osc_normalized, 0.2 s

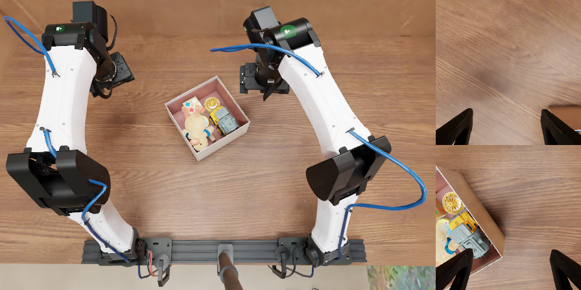R 423 -90 190, 20 -1 -98, -1 -100 0, 73. L 434 305 190, 24 16 -96, 50 -87 -2, 61. Camera 63 35 791, 31 -2 -95, 0 -100 2

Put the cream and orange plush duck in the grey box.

[0.016, -0.083, -0.020, -0.007, 0.017, -0.003, -0.57, 0.000, 0.000, 0.000, 0.000, 0.000, 0.000, -0.31]
